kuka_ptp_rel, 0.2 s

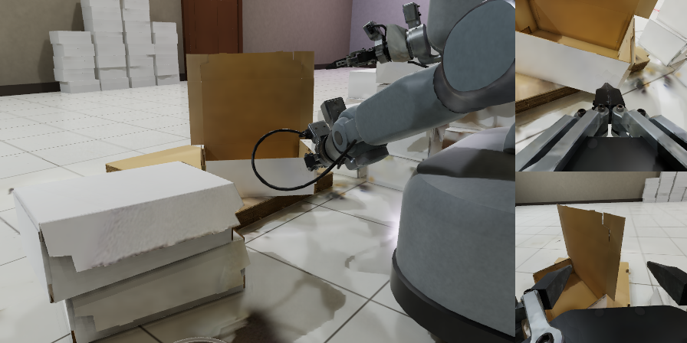R joints -102 70 29 127 16 -11 3, 412 -204 366, 94 16 -30, 17 -99 1, 101. L joints 84 -72 1 -94 -13 6 0, 350 -19 133, 71 -50 -50, -48 -86 17, 0. Camera -193 786 428, 63 -71 -30, -75 -66 0

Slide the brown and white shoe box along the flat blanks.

L: PTP_REL {A1 -0.19, A2 -0.11, A3 0.11, A4 0.13, A5 -0.06, A6 0.09, A7 0.01}
